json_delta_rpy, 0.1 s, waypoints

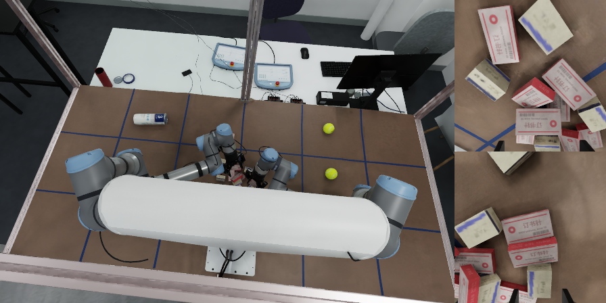R 347 -91 67, -22 17 -96, -60 -80 0, 55. L 410 11 88, -42 -28 -86, 67 -73 -9, 87. Camera -162 29 1573, 43 3 -90, 9 -100 1

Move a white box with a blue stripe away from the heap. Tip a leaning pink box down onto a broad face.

{"right": {"position": {"x": -8.8, "y": 6.8, "z": -36.5}, "rotation": {"roll": -0.3, "pitch": 0.1, "yaw": -0.1}, "grip": 0.63}, "left": {"position": {"x": -16.5, "y": -9.8, "z": -34.1}, "rotation": {"roll": 0.2, "pitch": 0.0, "yaw": 0.1}, "grip": 1.00}}
